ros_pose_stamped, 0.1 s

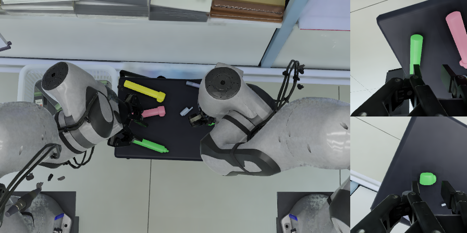R 259 -96 -206, 0 0 -100, -40 92 0, 38. L 224 91 -203, -18 -44 -88, 94 -35 -1, 36. Camera -3 -18 1145, 19 1 -98, 0 -100 -1
right_pose: {position: {x: 0.2589, y: -0.0957, z: -0.2062}, orientation: {x: 0.202, y: -0.979, z: 0.000, w: 0.002}}
right_gripper: {position: 0.0382}
left_pose: {position: {x: 0.2244, y: 0.0913, z: -0.2033}, orientation: {x: 0.797, y: 0.554, z: -0.203, w: 0.132}}
left_gripper: {position: 0.0356}

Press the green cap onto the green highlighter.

left_pose: {position: {x: 0.2129, y: 0.0958, z: -0.2011}, orientation: {x: 0.798, y: 0.556, z: -0.191, w: 0.134}}
left_gripper: {position: 0.0352}
